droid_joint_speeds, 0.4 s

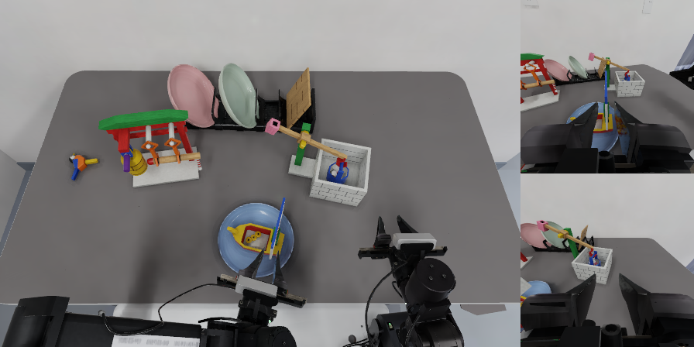R joints 5 12 22 -27 1 1, 229 -298 189, 94 3 -34, 2 -100 -1, 39. L joints -93 89 54 -12 -71 -45, 154 -35 195, 94 -25 -24, -26 -97 0, 25. Camera -3 -9 880, 45 -1 -89, 0 -100 1

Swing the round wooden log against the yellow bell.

[0.00, 0.00, 0.00, 0.00, 0.00, 0.00, 0.54, -0.09, 0.01, 0.08, -0.32, -0.06, -0.26, 0.70]
